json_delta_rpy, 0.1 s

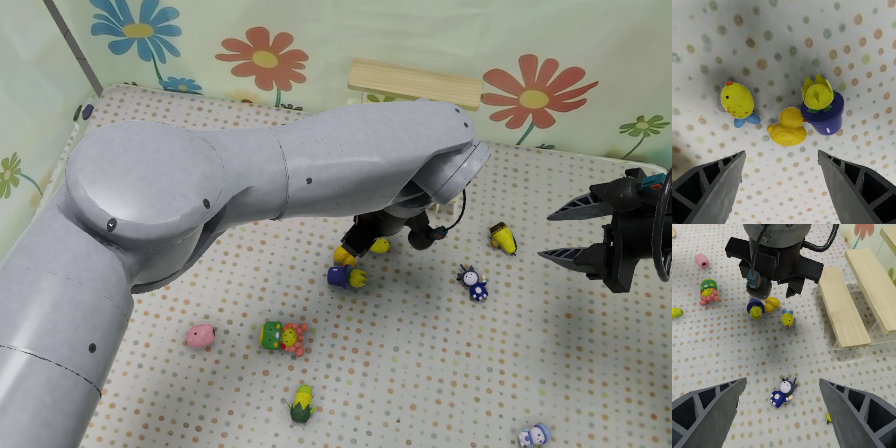R 426 -202 222, 14 66 -74, 98 -21 0, 47. L 453 27 77, 0 27 -96, -89 44 12, 49. Camera 112 -3 819, 43 8 -90, 18 -98 0

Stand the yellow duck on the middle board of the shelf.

{"left": {"position": {"x": 0.3, "y": 1.5, "z": -3.5}, "grip": 0.56}}
